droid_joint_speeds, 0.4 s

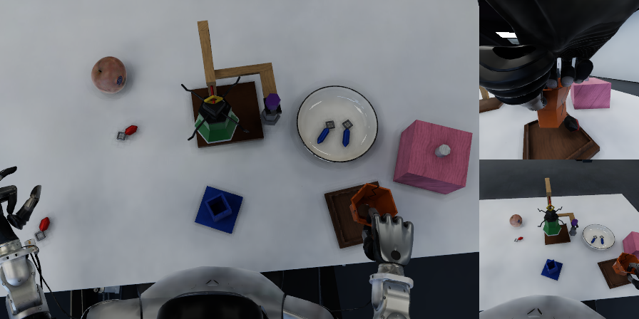R joints 75 -54 -30 -40 -23 9 -11, 168 -285 107, 40 14 -91, -90 27 -35, 2, tips -9 -87 132, -9 -101 129, 0 -77 86, 15 -79 83, 27 -83 74. L joints 35 40 23 -1 -27 -25 0, 236 340 194, 79 -61 -1, 58 75 32, 42, tips -2 70 135, -4 125 132, 6 81 80, 21 84 75, 35 84 71. Camera 69 -38 956, 26 0 -97, -1 -100 0

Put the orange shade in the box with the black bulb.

[0.00, -0.01, 0.00, 0.00, 0.01, 0.00, 0.00, 1.00, 0.000, 0.000, 0.000, 0.000, 0.000, 0.000, 0.000, 0.000, 0.000, 0.000, 0.000, 0.000, 0.000, 0.000, 0.000, 0.00, 0.00, 0.00, 0.00, 0.00, 0.00, 0.00, 0.55, 0.000, 0.000, 0.000, 0.000, 0.000, 0.000, 0.000, 0.000, 0.000, 0.000, 0.000, 0.000, 0.000, 0.000, 0.000]
